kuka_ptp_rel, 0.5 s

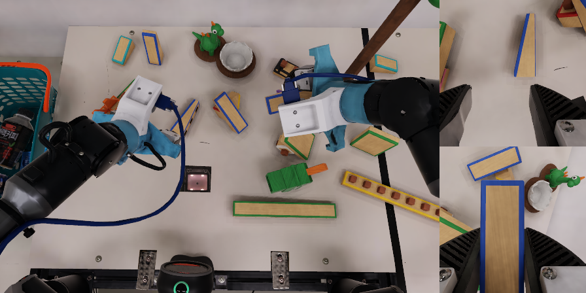R joints 9 84 -70 20 52 -110, 362 -152 176, 43 35 -83, 80 28 53, 31. L joints -34 88 -58 10 41 -15, 325 117 92, 42 -13 -90, -38 -92 -5, 57. Camera 117 -22 690, 28 1 -96, 1 -100 0

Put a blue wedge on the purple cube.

R: GRIP(0.0)
L: PTP_REL {A1 -2.50, A2 0.70, A3 2.87, A4 2.24, A5 -4.71, A6 -5.06}
L: GRIP(58.2)
